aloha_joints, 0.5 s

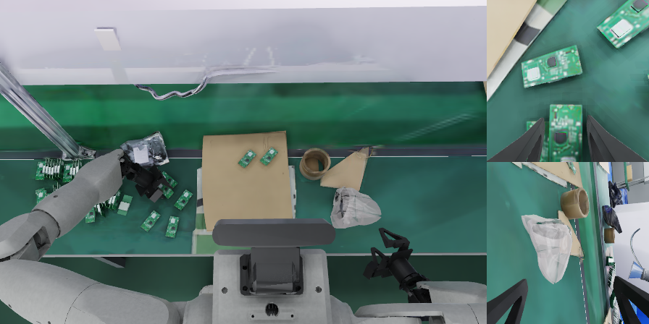R joints 6 -105 72 133 5 -11 -46, 257 -355 169, 81 34 -47, 53 -10 84, 84. L joints 53 65 -90 -85 -4 -41 47, 450 325 21, -18 -56 -81, -68 66 -31, 42. Camera 32 43 1345, 37 1 -93, 1 -100 0
[0.919, 1.136, -1.570, -1.484, -0.067, -0.720, 0.812, 0.46, 0.099, -1.840, 1.253, 2.327, 0.086, -0.192, -0.808, 0.93]

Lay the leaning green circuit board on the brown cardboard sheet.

[0.918, 1.133, -1.571, -1.481, -0.071, -0.721, 0.812, 0.20, 0.099, -1.840, 1.253, 2.327, 0.086, -0.192, -0.808, 0.95]
